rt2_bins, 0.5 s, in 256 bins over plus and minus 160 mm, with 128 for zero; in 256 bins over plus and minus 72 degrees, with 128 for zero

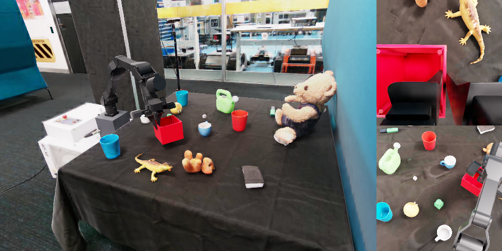R 486 -216 101, 27 -19 -94, -62 -78 -2, 3. Camera 1005 -913 536, -42 79 -46, 90 44 -7

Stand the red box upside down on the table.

0 141 125 127 125 121 131 255
